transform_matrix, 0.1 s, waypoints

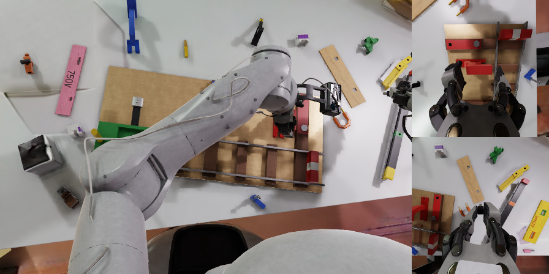R 450 -395 141, 60 5 -80, 6 -100 -2, 13. L 380 -126 106, -7 -50 -86, -99 13 0, 69. Camera 155 195 868, 23 -14 -96, -3 -99 14
right matrix: 0.800 0.063 0.597 0.450 0.041 -0.998 0.050 -0.395 0.599 -0.016 -0.801 0.141; gripper: 0.013
left matrix: -0.109 -0.992 -0.066 0.380 -0.857 0.128 -0.499 -0.126 0.504 0.002 -0.864 0.106; gripper: 0.069

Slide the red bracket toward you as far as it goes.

right matrix: 0.807 0.055 0.588 0.451 0.034 -0.998 0.047 -0.395 0.589 -0.018 -0.808 0.141; gripper: 0.000
left matrix: -0.109 -0.992 -0.070 0.380 -0.863 0.130 -0.488 -0.130 0.493 0.007 -0.870 0.100; gripper: 0.068
